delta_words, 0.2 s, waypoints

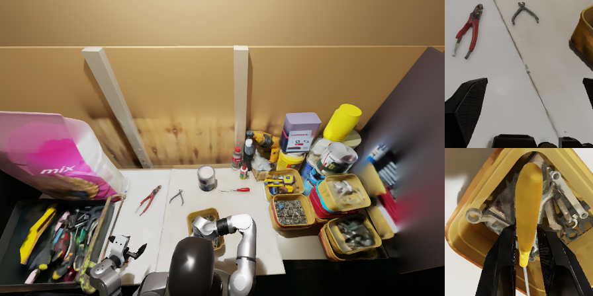R -70 940 254, 1 100 -1, -83 1 56, 16. L -345 864 221, 30 59 75, 94 -4 -34, 82. Camera 1051, 2 75 66, 100 -2 0

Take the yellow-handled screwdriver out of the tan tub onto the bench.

R left 1 up 2 tipaway 0 close 11
